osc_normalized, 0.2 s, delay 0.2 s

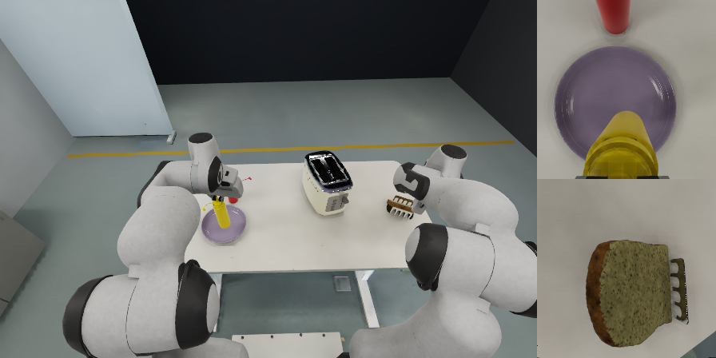R 534 -508 173, 15 -9 -99, 85 -49 17, 78. L 497 265 230, 0 -1 -100, -17 -99 1, 14. Camera -83 61 961, 68 2 -74, 0 -100 -2

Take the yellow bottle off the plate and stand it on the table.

[0.000, 0.000, 0.000, 0.000, 0.000, 0.000, -0.99, 0.153, 0.092, 0.028, -0.002, 0.001, -0.071, 1.00]
